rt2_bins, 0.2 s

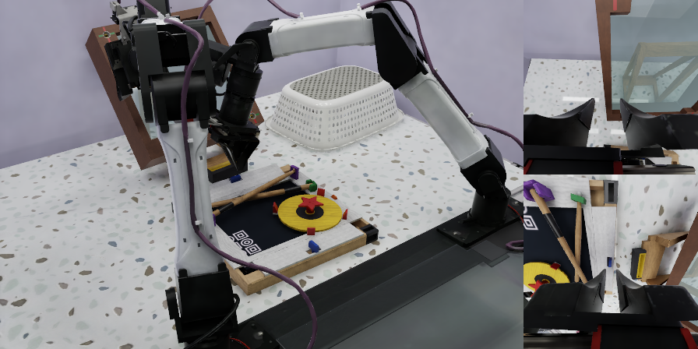R 362 28 78, 6 32 -94, 100 -1 6, 22. L 546 149 199, 85 4 -52, 5 -100 0, 51. Camera -515 570 654, 71 -49 -51, -57 -82 0

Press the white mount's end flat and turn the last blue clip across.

0 131 129 128 129 129 127 190 128 128 128 128 128 128 101
